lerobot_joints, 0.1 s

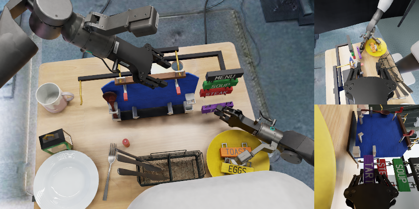R joints 13 61 -69 -78 -51 -18 -52, 361 -203 88, 62 78 -6, 8 2 100, 30. L joints -96 45 93 -93 -63 19 -65, 370 -9 384, -24 -77 -60, -96 29 1, 43. Camera 96 43 912, 36 -5 -93, -13 -99 0
{"right_j1.pos": 13.4, "right_j2.pos": 61.3, "right_j3.pos": -68.9, "right_j4.pos": -77.9, "right_j5.pos": -51.1, "right_j6.pos": -18.4, "right_j7.pos": -52.4, "right_grip.pos": 41, "left_j1.pos": -96.4, "left_j2.pos": 44.6, "left_j3.pos": 93.4, "left_j4.pos": -93.0, "left_j5.pos": -63.3, "left_j6.pos": 19.3, "left_j7.pos": -64.8, "left_grip.pos": 59}

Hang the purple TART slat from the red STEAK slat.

{"right_j1.pos": 13.0, "right_j2.pos": 57.4, "right_j3.pos": -68.9, "right_j4.pos": -73.8, "right_j5.pos": -53.4, "right_j6.pos": -15.0, "right_j7.pos": -56.8, "right_grip.pos": 0, "left_j1.pos": -96.4, "left_j2.pos": 44.6, "left_j3.pos": 93.4, "left_j4.pos": -93.0, "left_j5.pos": -63.3, "left_j6.pos": 19.3, "left_j7.pos": -64.8, "left_grip.pos": 60}
